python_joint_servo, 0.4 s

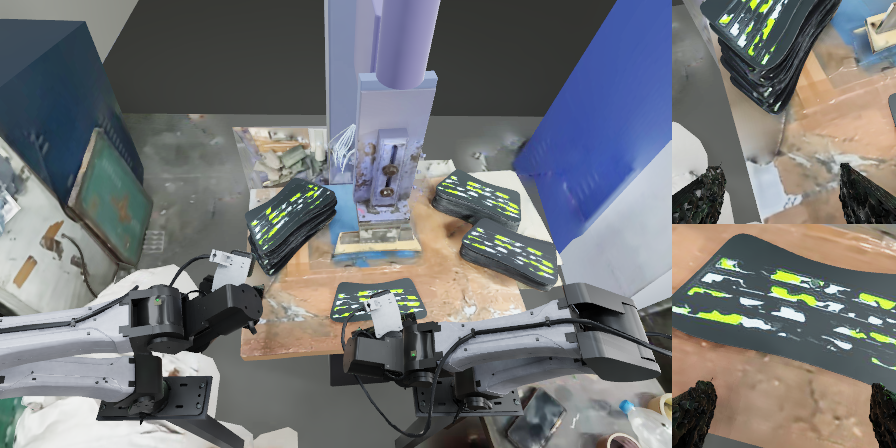R joints 85 64 25 -36 40 61, 125 -142 43, 66 12 -74, 28 -95 10, 83. L joints -74 55 40 -44 -40 -47, 168 124 149, 73 -20 -66, -27 -96 -1, 62. Camera -176 -43 853, 57 -1 -82, -1 -100 0
right.servo_j([1.484, 1.122, 0.429, -0.636, 0.699, 1.059])
right.gripper.move(0.083)
left.servo_j([-1.295, 0.964, 0.702, -0.775, -0.705, -0.825])
left.gripper.move(0.062)

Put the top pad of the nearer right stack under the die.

right.servo_j([1.546, 1.237, 0.419, -0.654, 0.854, 1.421])
right.gripper.move(0.080)
left.gripper.move(0.061)
